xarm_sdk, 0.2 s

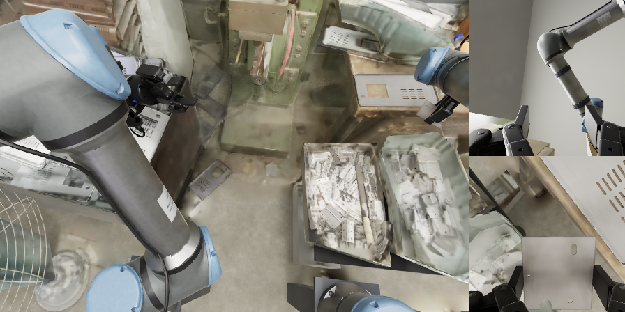R 584 -530 58, 5 2 -100, 82 -58 3, 68. L 415 169 317, -29 -88 38, -12 -36 -93, 57. Camera 72 -2 761, 41 10 -91, 11 -99 -6
right.set_servo_cartesian([583.5, -530.4, 58.3, 178.5, -2.5, 54.9])
right.set_gripper_position(664)
left.set_servo_cartesian([415.3, 168.7, 317.0, -67.8, -0.2, 161.7])
left.set_gripper_position(549)

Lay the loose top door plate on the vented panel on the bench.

right.set_servo_cartesian([632.9, -534.9, 62.1, 179.2, -1.5, 71.6])
right.set_gripper_position(275)
left.set_servo_cartesian([415.5, 168.6, 316.8, -67.9, -0.3, 161.8])
left.set_gripper_position(548)
